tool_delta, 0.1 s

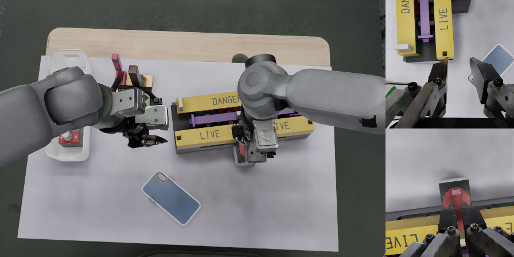R 132 1107 255, 1 99 -13, -99 0 -11, 9. L -62 1009 260, 47 88 2, 5 0 -100, 25. Camera 1230, 0 97 26, 100 0 0

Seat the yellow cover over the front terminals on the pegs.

R500500508500500500491 L500500500500500500501
